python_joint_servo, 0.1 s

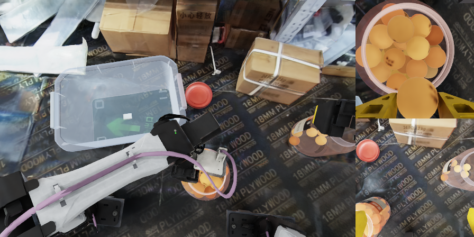R joints -14 78 98 -83 -5 -11, 276 -322 481, 45 -2 -89, -2 -100 1, 94. L joints -53 102 73 -54 23 39, 156 -45 262, -25 -33 -91, -97 10 23, 38. Camera 142 0 844, 26 3 -96, 10 -100 0
right.servo_j([-0.240, 1.362, 1.706, -1.454, -0.093, -0.199])
right.gripper.move(0.094)
left.servo_j([-0.924, 1.787, 1.272, -0.938, 0.408, 0.682])
left.gripper.move(0.038)

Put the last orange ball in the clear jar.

left.servo_j([-0.925, 1.811, 1.292, -0.942, 0.439, 0.696])
left.gripper.move(0.035)
